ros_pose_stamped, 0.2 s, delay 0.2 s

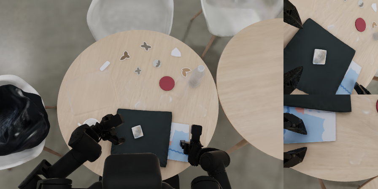R 268 -278 34, 34 -5 -94, -14 -99 0, 37. L 328 78 128, 25 -43 -87, -89 -45 -4, 95. Camera 75 -38 1427, 32 1 -95, 1 -100 -1
right_pose: {position: {x: 0.2684, y: -0.2782, z: 0.0339}, orientation: {x: 0.982, y: -0.068, z: 0.175, w: 0.012}}
right_gripper: {position: 0.0370}
left_pose: {position: {x: 0.3284, y: 0.0779, z: 0.1281}, orientation: {x: 0.820, y: -0.511, z: 0.227, w: 0.120}}
left_gripper: {position: 0.0946}

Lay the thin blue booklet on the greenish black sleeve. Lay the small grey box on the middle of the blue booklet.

right_pose: {position: {x: 0.2685, y: -0.2784, z: 0.0340}, orientation: {x: 0.982, y: -0.068, z: 0.174, w: 0.012}}
right_gripper: {position: 0.0365}
left_pose: {position: {x: 0.3222, y: 0.0384, z: 0.0971}, orientation: {x: 0.798, y: -0.558, z: 0.191, w: 0.127}}
